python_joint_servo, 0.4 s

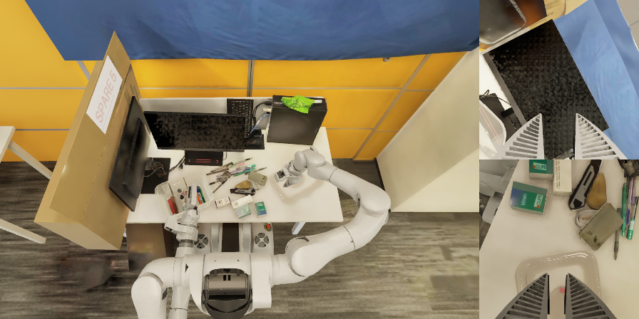R joints 34 -70 -137 -115 11 -16 56, 479 -285 143, 12 11 -99, 92 36 15, 22. L joints 152 -3 12 -148 -51 -5 -7, 392 163 297, 100 -4 0, -2 -46 89, 41. Camera -130 -25 1473, 49 -2 -87, -3 -100 1
right.servo_j([0.588, -1.222, -2.400, -2.004, 0.184, -0.272, 0.981])
right.gripper.move(0.022)
left.servo_j([2.649, -0.060, 0.210, -2.587, -0.882, -0.091, -0.119])
left.gripper.move(0.041)

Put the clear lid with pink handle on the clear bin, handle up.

right.servo_j([0.662, -1.387, -2.487, -2.028, 0.010, -0.138, 1.041])
right.gripper.move(0.024)
left.gripper.move(0.042)
